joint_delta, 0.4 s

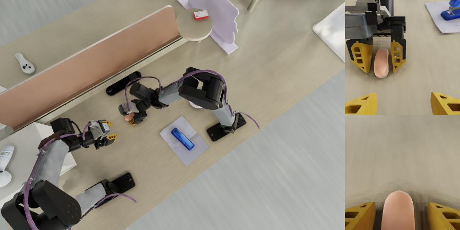R joints 45 122 62 17 -37 -28, 275 102 13, -1 83 -55, 100 -1 -2, 48. L joints 2 86 44 -48 57 91, 227 178 93, 2 -84 -55, -100 -2 -1, 48. Camera 2 3 800, 22 -12 -97, -47 -88 1

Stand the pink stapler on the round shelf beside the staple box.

R499500500509495496497 L501486500467506510501
